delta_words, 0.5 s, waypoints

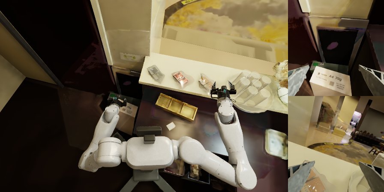R 508 873 557, 23 16 96, 93 -32 -17, 72. L -189 1145 569, 7 61 79, 99 2 -11, 83. Camera 1279, 0 89 46, 100 0 0

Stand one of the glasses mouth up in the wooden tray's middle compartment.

R right 107 down 32 near 110 tipaway 12 cw 20 tipleft 7 open 1
